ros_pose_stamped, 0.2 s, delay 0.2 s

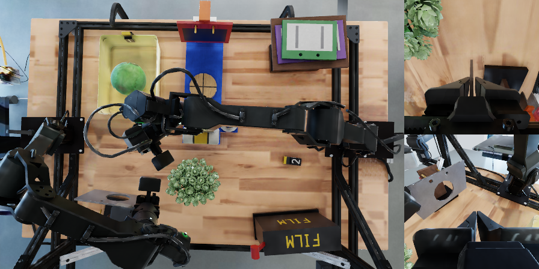R -35 192 159, -47 72 -51, 84 55 0, 0. L -197 160 97, 4 22 -98, -99 12 -1, 5. Camera -14 -5 737, 3 2 -100, 2 -100 -2
right_pose: {position: {x: -0.0350, y: 0.1916, z: 0.1594}, orientation: {x: -0.412, y: -0.766, z: -0.234, w: 0.434}}
right_gripper: {position: 0.0000}
left_pose: {position: {x: -0.1968, y: 0.1602, z: 0.0973}, orientation: {x: -0.659, y: 0.744, z: 0.069, w: 0.085}}
left_gripper: {position: 0.0050}

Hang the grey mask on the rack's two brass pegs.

right_pose: {position: {x: -0.0430, y: 0.1934, z: 0.1565}, orientation: {x: -0.407, y: -0.769, z: -0.229, w: 0.437}}
left_pose: {position: {x: -0.2015, y: 0.1619, z: 0.0954}, orientation: {x: -0.656, y: 0.746, z: 0.072, w: 0.088}}
left_gripper: {position: 0.0000}
